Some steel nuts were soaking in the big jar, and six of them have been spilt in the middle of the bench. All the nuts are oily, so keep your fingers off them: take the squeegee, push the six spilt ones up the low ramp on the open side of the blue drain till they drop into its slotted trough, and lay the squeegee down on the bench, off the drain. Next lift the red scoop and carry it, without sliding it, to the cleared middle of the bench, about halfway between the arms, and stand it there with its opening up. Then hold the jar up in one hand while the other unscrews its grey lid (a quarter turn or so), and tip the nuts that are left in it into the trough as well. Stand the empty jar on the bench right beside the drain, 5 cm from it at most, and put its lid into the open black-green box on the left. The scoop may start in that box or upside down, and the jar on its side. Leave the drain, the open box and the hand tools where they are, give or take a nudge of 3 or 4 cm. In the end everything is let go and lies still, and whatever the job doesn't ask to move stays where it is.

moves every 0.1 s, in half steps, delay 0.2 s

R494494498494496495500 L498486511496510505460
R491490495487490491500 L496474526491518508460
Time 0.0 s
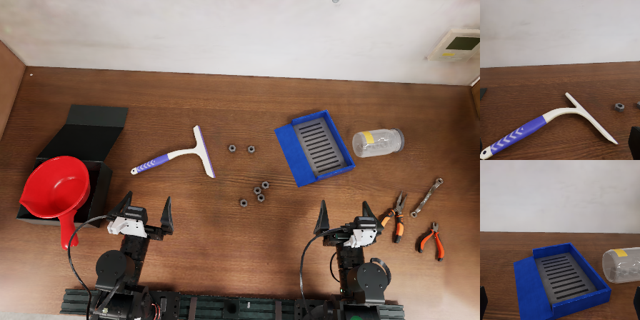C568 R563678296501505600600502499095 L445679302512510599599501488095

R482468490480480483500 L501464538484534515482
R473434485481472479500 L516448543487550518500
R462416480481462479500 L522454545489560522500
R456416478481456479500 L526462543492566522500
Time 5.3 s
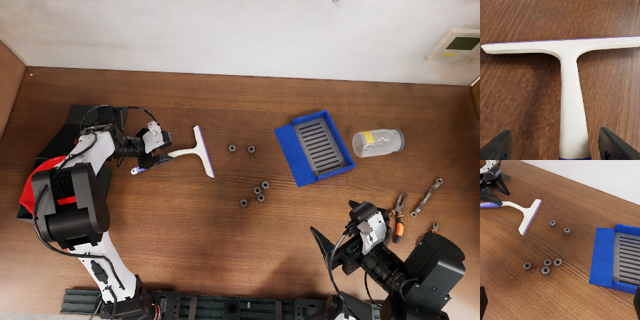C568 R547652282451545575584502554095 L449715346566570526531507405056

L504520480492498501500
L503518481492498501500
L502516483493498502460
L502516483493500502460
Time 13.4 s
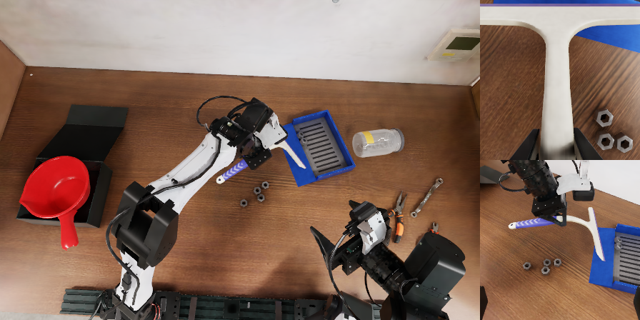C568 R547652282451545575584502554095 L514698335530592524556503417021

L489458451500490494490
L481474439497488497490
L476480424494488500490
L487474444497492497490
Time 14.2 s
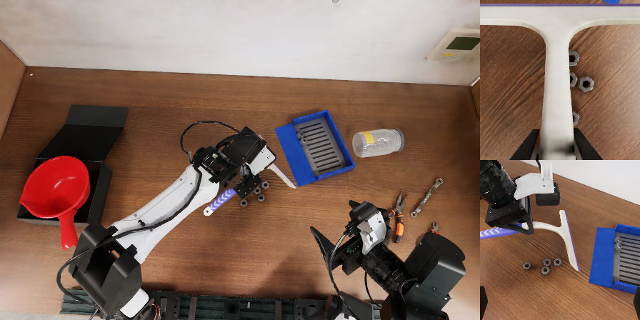C568 R547652282451545575584502554095 L504693314523594525566503425021

L485494450495488496490
L482506442496486499490
L476512427494486500490
L486504449497488497490
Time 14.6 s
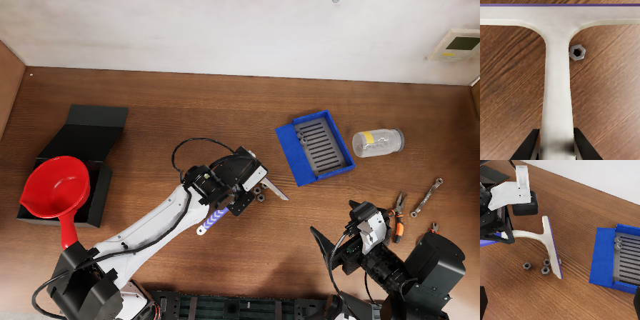C568 R547652282451545575584502554095 L499694303519595524571503430021

L485504450497488497490
L480510443496486499490
L476516429494486500490
L485508450494488498490
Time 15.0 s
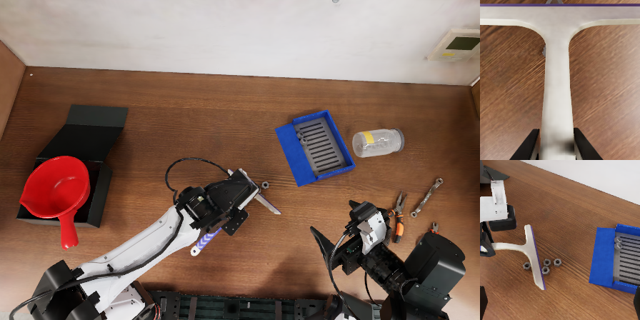C568 R547652282451545575584502554095 L494697293515596524576504435021

L492522467495490496490
L498532477498492496490
L500538479497494497490
L503526484
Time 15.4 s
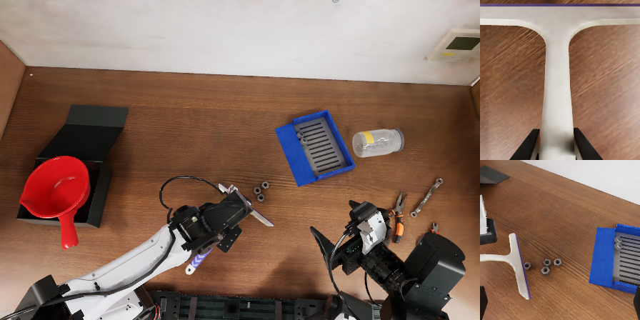C568 R547652282451545575584502554095 L490702286513596524579504439021

L510520495
L514516499501500493490
L516516500500502494490
L514516499
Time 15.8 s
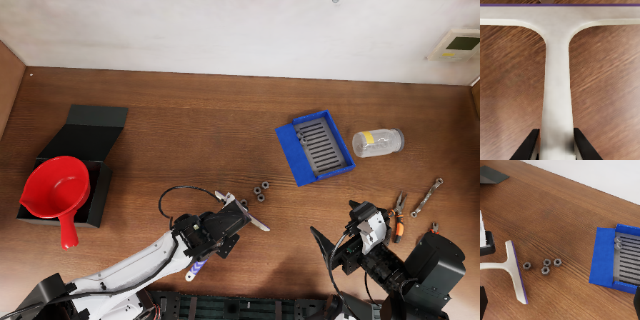C568 R547652282451545575584502554095 L489707284512596524581504442021

L513514500
L511518499
L511522499
L511518499
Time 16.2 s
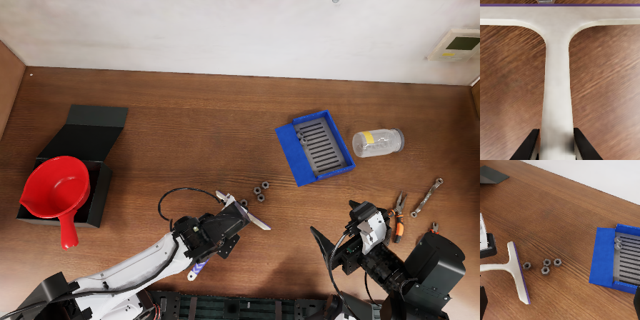C568 R547652282451545575584502554095 L490709284514596525581504442021

L510514498
L511508499
L511506499
L511506499
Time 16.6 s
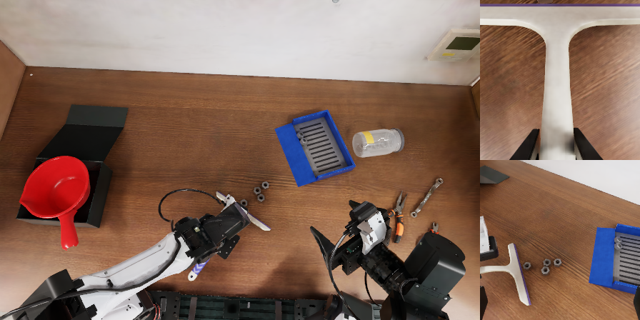C568 R547652282451545575584502554095 L490710284513596525581504442021

L511506499
L511502499
L511498499
L511496499
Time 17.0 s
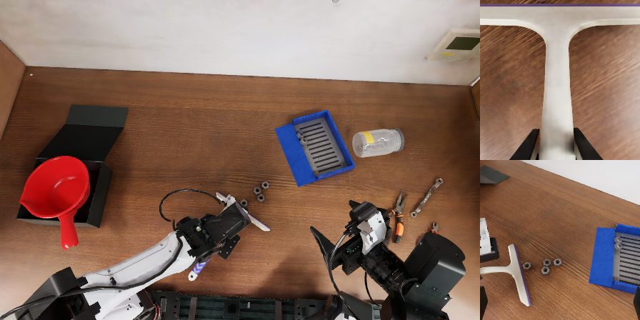C568 R547652282451545575584502554095 L490712284512596524581504442021

L510494501
L509494502
L507494504
L507494504
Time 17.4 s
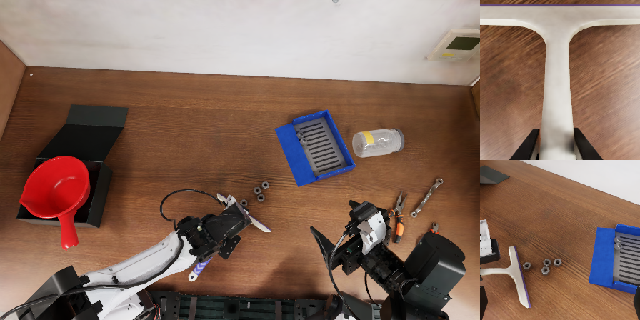C568 R547652282451545575584502554095 L490712284513597523581503441021

L505494504
L503496503
hold
hold
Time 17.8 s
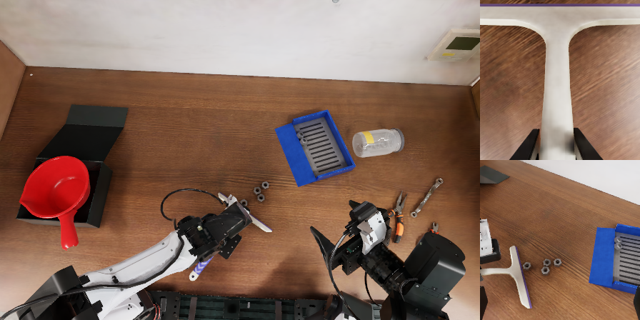C568 R547652282451545575584502554095 L491711284514596523581503441021

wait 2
L497500500496502502490
L493500499493504505490
L510502522496506502490
L526508546503504497490
L522508542
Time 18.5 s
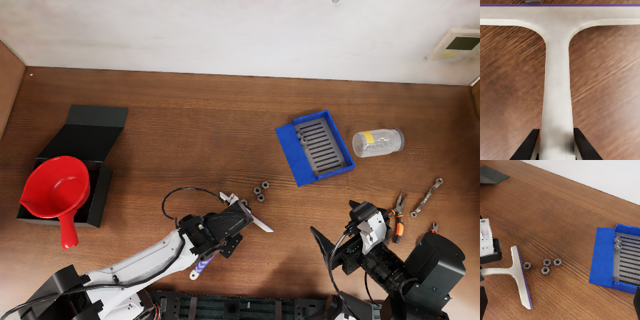C568 R547652282451545575584502554095 L492711285514597522579502439021

L520506547503504500490
L524504558502508501490
L518502550500506500490
L515504550499510502490
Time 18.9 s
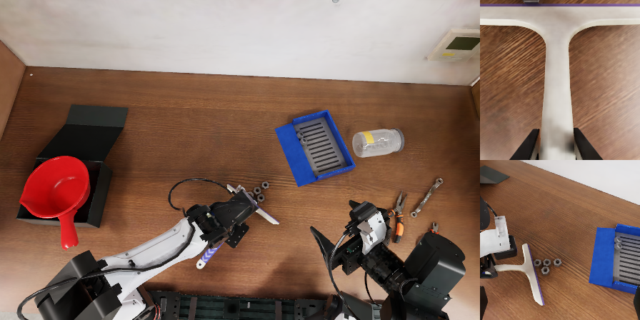C568 R547652282451545575584502554095 L498712293516596523578502437021

L517506554496514505490
L522506569496520505490
L522508572496526505490
L512506547497520503490
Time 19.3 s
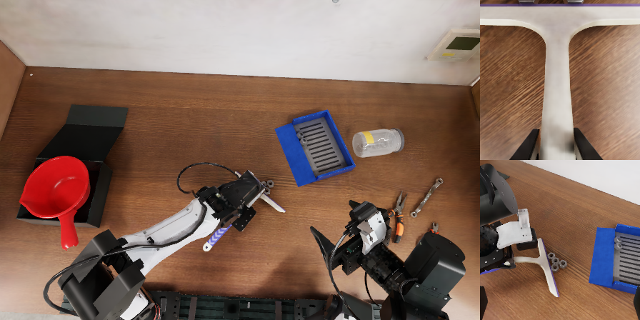C568 R547652282451545575584502554095 L502712304517596522574502433021

L513506549499524502490
L517506554499528502490
L513506546499522502490
L515506547497526503490
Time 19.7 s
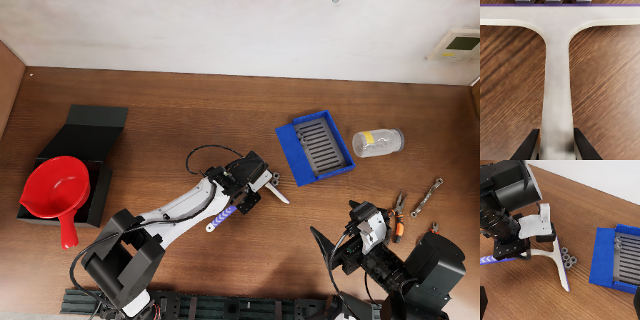C568 R547652282451545575584502554095 L506712314519596521566503425021

L518506553497532503490
L529508570497538500490
L528508572497542500490
L532508567497544500490
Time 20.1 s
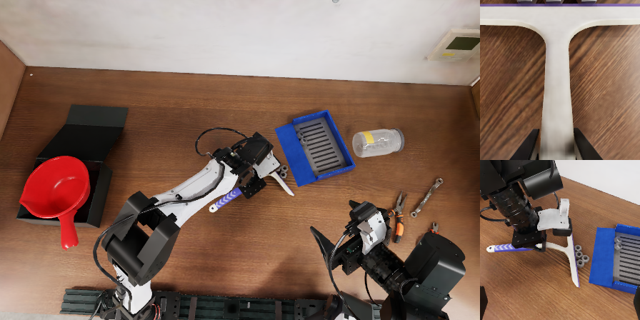C568 R547652282451545575584502554095 L511712324521596518555504417021

L536508563498546499490
L549508545501542496490
L560510528501536493490
L561510515498528490490
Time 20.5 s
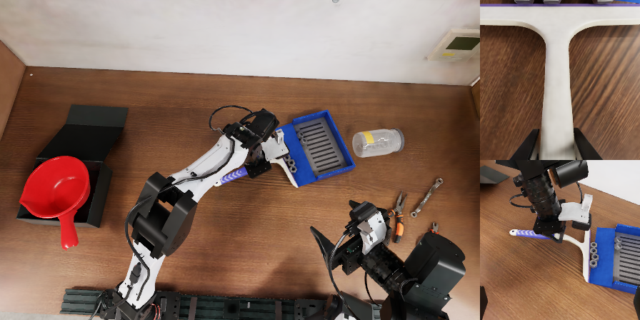C568 R547652282451545575584502554095 L517713336523596514536505407021

L560510513496520489490
L563510507496518489490
L561512505496516489490
L561514505496516489490
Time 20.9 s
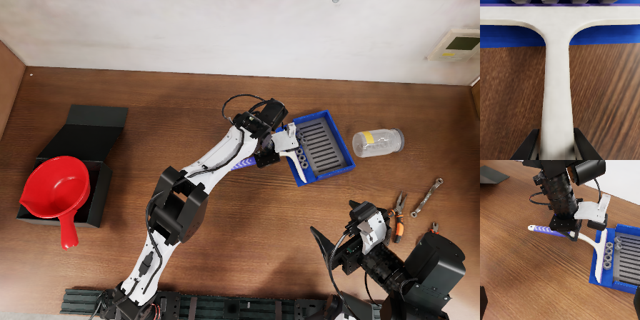C568 R547652282451545575584502554095 L526713342529595513526506404021

L559516506496514489490
L518476497497508492490
L489436491495500490490
L452408479498486490490
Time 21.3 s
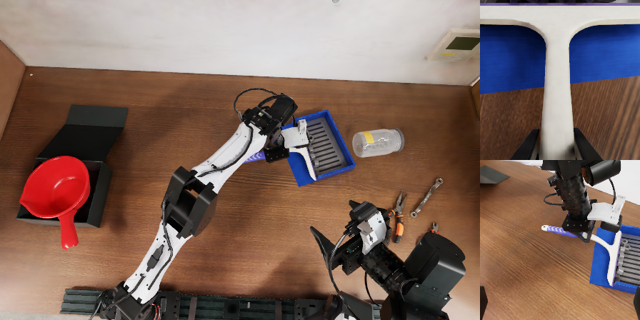C568 R547652282451545575584502554095 L533713345534593513520507402021

L425380480506472490490
L410382478506464490490
L405408476504462493490
L410454470498464499490
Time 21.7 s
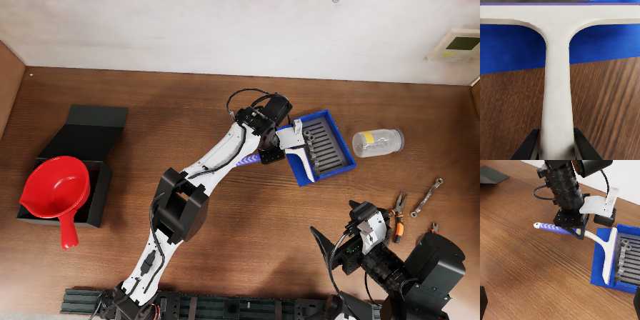C568 R547652282451545575584502554095 L525701341536592516527506404021

L407490464493466502490
L405500463495464503490
L400496466496462502490
L427486477499470502490
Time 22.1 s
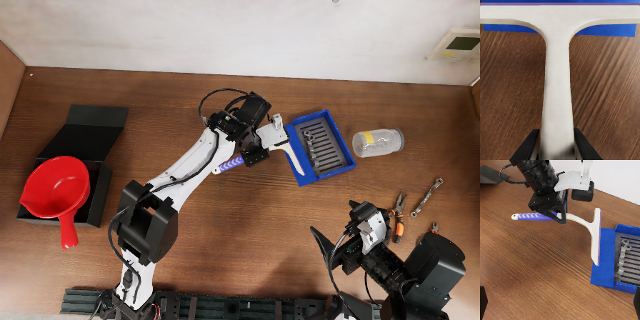C568 R547652282451545575584502554095 L512697336534592520541505409021

L429488478500470500490
L422500475500470500490
L404508464497464500490
L423502476498470499490
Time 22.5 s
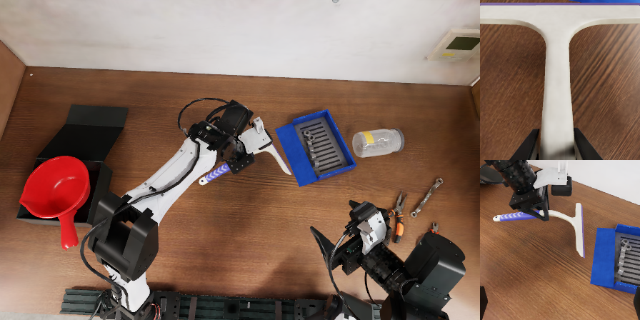C568 R547652282451545575584502554095 L502697332531592524552505415021

L424502474500470500490
L421508472500470500490
L405514463497466500490
L426508473499472502490
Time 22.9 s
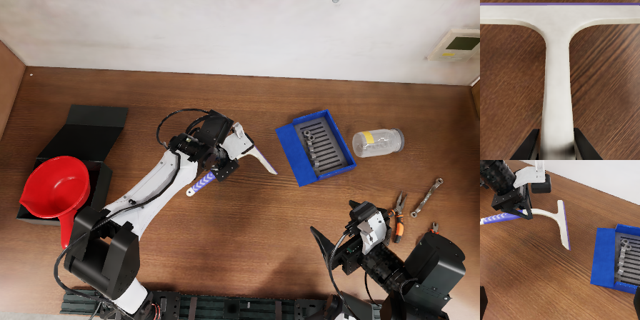C568 R547652282451545575584502554095 L491698329528592528563505422021

L427510474500472500490
L423516470500470500490
L405522463497466500490
L427516471497472500490
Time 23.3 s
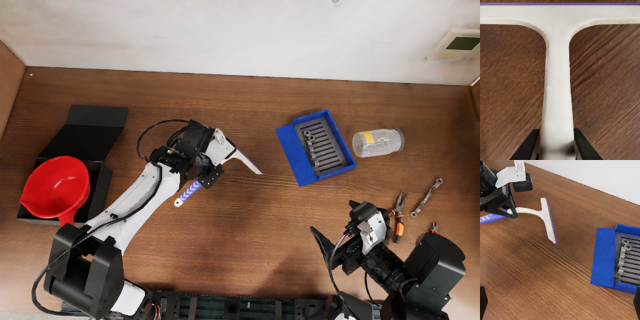C568 R547652282451545575584502554095 L480700325525592532572504431021

L430516471500472500490
L425520467500470500490
L409524458497466500490
L431518470498474499490
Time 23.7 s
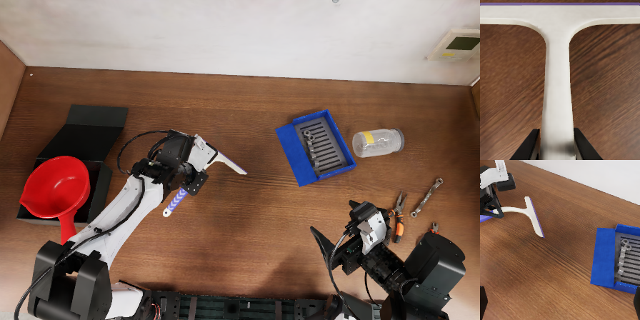C568 R547652282451545575584502554095 L469703322521591535581504441021

L431518470500474500490
L427522466498472499490
L413528457497468500490
L434522467497474500490
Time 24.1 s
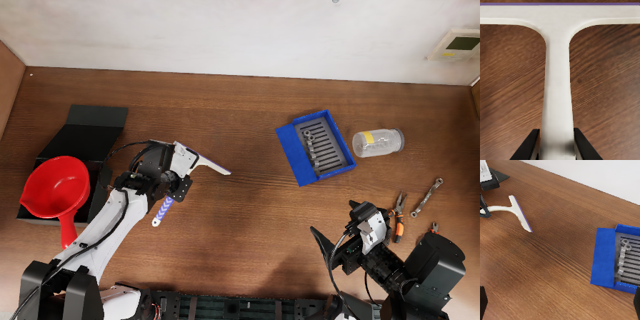C568 R547652282451545575584502554095 L457705319516591538588504453021

L444528467497478500490
L447532470498480499490
L445536466497480500490
L457532468497482500490
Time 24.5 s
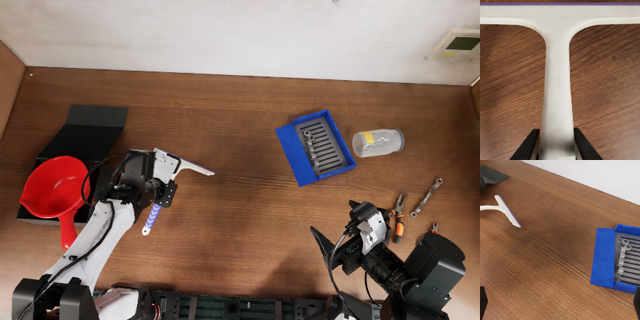C568 R547652282451545575584502554095 L447708316511591540593505464021

L473524474498488499490
L483526477498492499490
L489528480497494500490
L491532479496496499490
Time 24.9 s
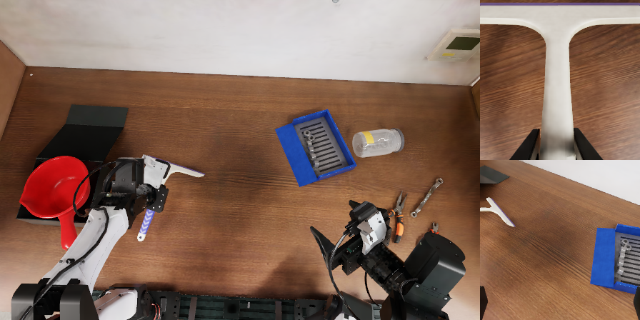C568 R547652282451545575584502554095 L442711314509591541595505470021

L493534478494496498490
L493538478493496499490
L495540475490496499490
L495540475490496499490
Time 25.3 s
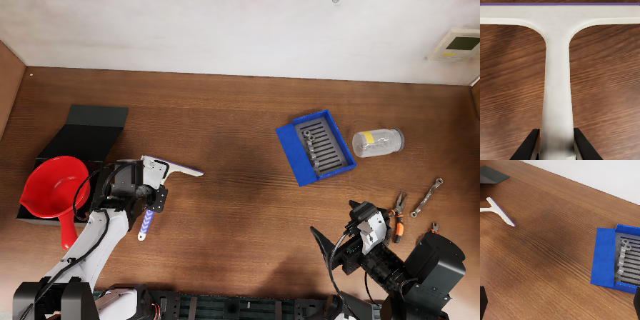C568 R547652282451545575584502554095 L442713315508590543595505471021

L495536475493496499490
L494530474493498499490
L494524474490498499490
L495522475492498501490
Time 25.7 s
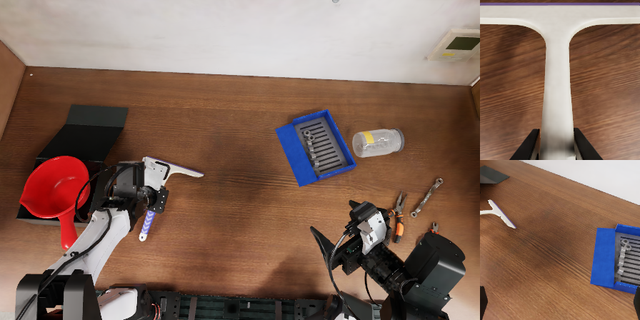C568 R547652282451545575584502554095 L442716315508590543595505471021

L496520478493498499490
L494520476493498499490
L496516480493498499490
L498510487
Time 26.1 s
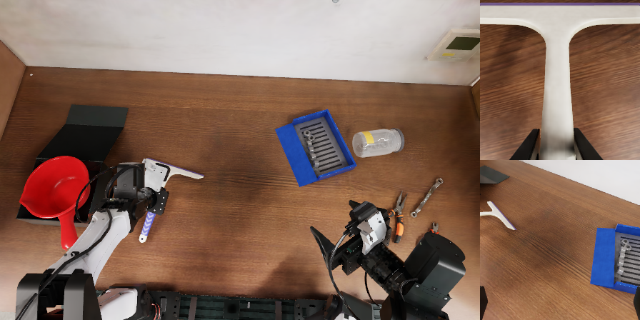C568 R547652282451545575584502554095 L441717313508591542596505471021

L501506493
L501506493
L501504496
L501504496
L501504496
L501504496
L501504496
L501504496
L501504496
L501504496
L501502496
L500502497
hold
L501502498500500500535
L501502498500500500535
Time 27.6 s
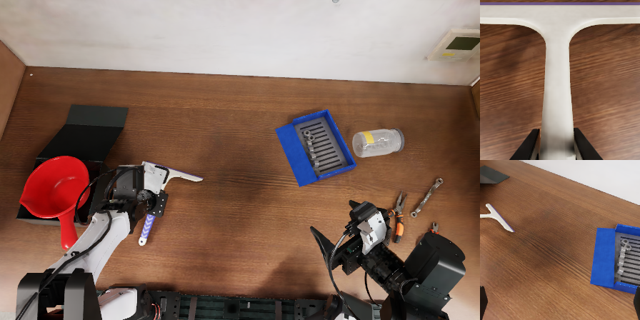C568 R547652282451545575584502554095 L441718312508591541596504471021

L500500500500500500525
L500490513
L500488513506498500500
L500488513
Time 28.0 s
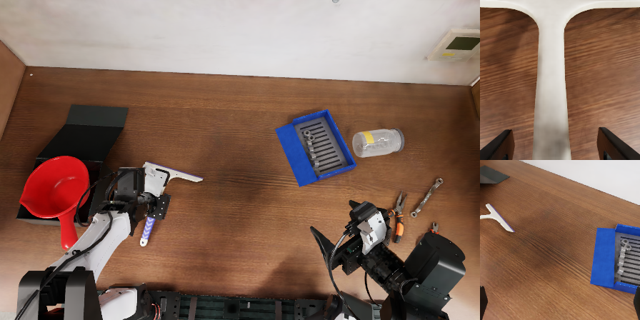C568 R547652282451545575584502554095 L441720310509592538596503471054

L498488511
L498460509
L496432505
L478394504510494501500
L459372504514490499500
L440394499514484496500
L433424495514484496500
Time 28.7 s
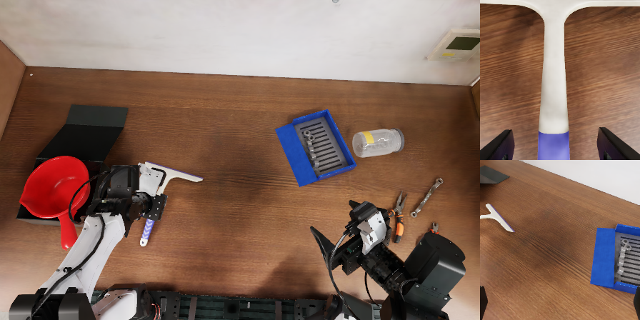C568 R547652282451545575584502554095 L438708307508593536597502475054

L432448484510484495500
L457464489508492497500
L457462489511492499506
L452460479511490496506
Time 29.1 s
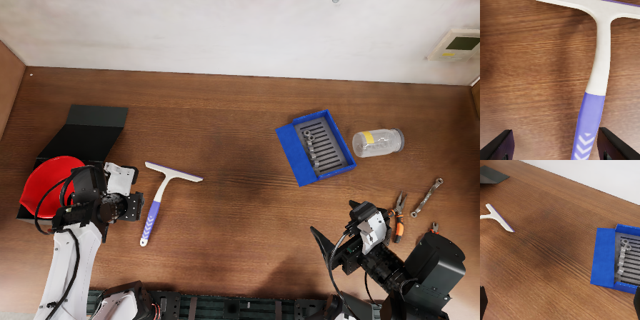C568 R547652282451545575584502554095 L426699304505592540599500489054

L437456469511484496500
L456462483511492499500
L462462480513492500500
L458462466514488499500
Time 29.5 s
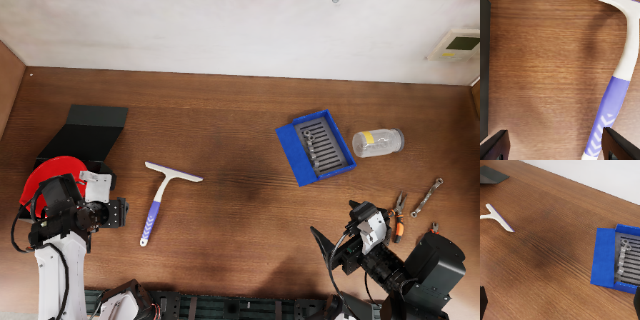C568 R547652282451545575584502554095 L417696298503591542600497500059

L446456456516480500500
L464462474514490502500
L468462473514490502505
L466458460514486502505
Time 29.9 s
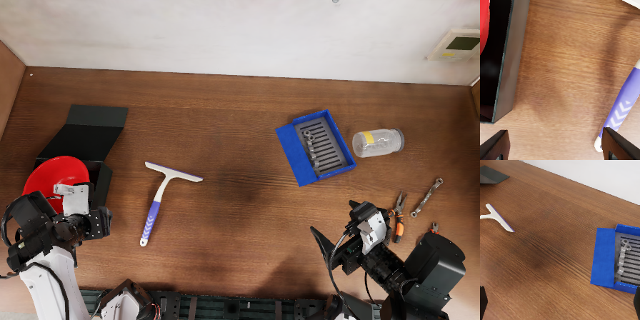C568 R547652282451545575584502554095 L409692291498589546599495513059

L460454452516480503500
L464450450519480506500
L469450444519478509500
L477456456518484510500
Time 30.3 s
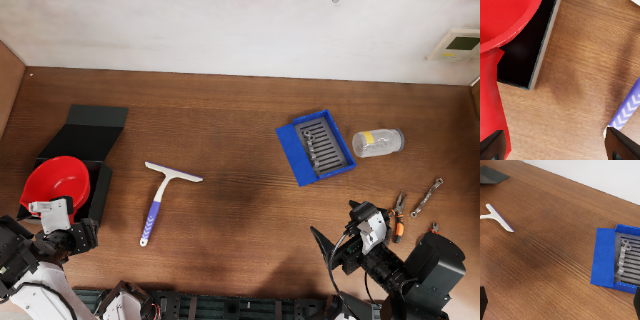C568 R547652282451545575584502554095 L402687281492587549596493528064

L477462462518484513500
L479470466516484512500
L482476469515484510500
L492484485510494506500
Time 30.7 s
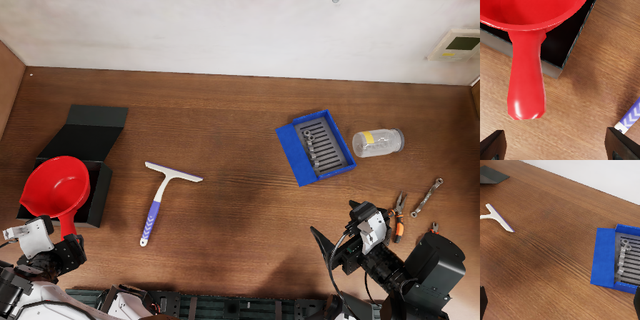C568 R547652282451545575584502554095 L397683272481583553590494543064

L495500503507502504500
L495510512504504501500
L492518512
L496524510
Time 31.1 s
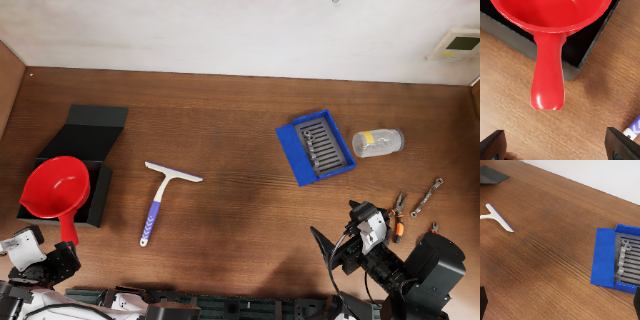C568 R547652282451545575584502554095 L395681270474579555588496547064

L501524511
L501524511
L499524510
L498522509
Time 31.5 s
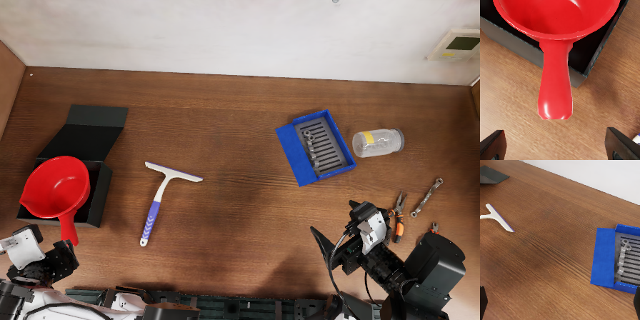C568 R547652282451545575584502554095 L393683271473579556589497546064

L502518507
L505514504
L506514502
L506512502
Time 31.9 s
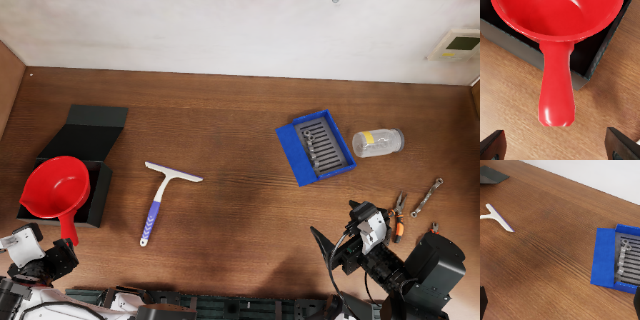C568 R547652282451545575584502554095 L392685272475579556589495546064

L506512502
L504512501
L504508501
L502504501
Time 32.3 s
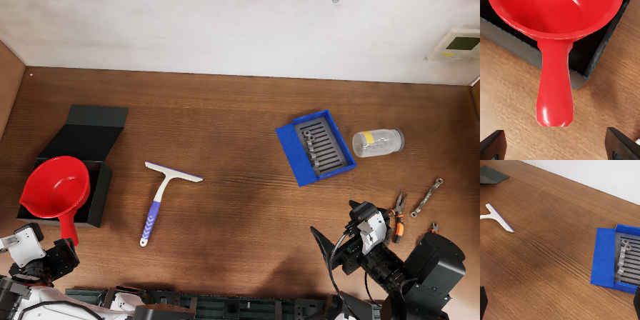C568 R547652282451545575584502554095 L393686272476579556589494546064

hold
hold
hold
hold
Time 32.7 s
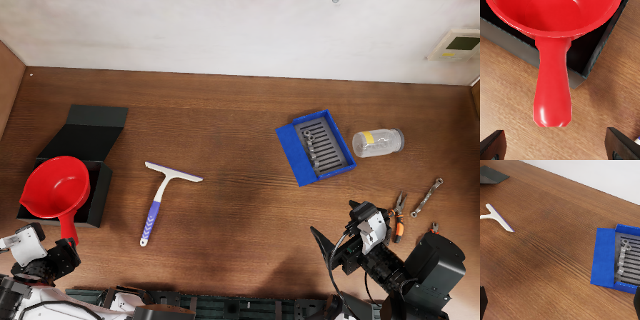C568 R547652282451545575584502554095 L393686272476580556588494546064

hold
L495516512
L492534522497502500500
L489552531
L487562534495500496500
L488560529494498495500
L493554523494496495500
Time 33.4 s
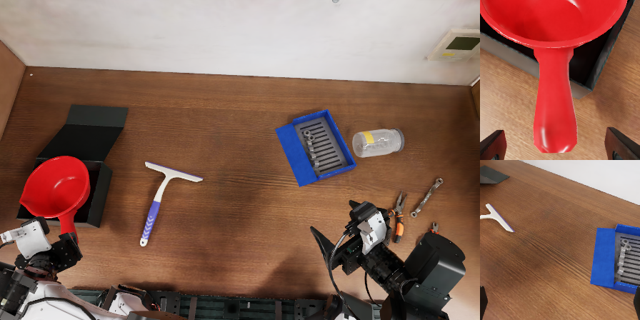C568 R547652282451545575584502554095 L390692278475578557591498542064

L491542519495494496500
L491538516495496496500
L496526507495496496500
L499516502
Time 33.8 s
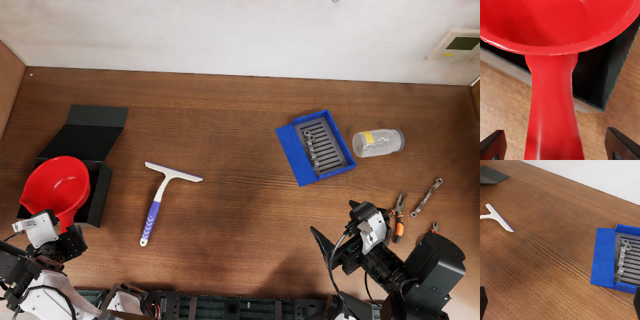C568 R547652282451545575584502554095 L388701283477580556591497542064

L497506500
L497504500
L498504499498498499460
L498504499498498499460
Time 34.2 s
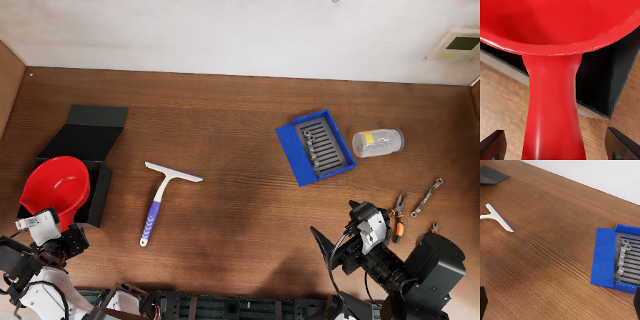C568 R547652282451545575584502554095 L388702283477581555590497543064

L498502499498498499460
L498502499500500500463
L498502499500500500463
L498502499500500500462
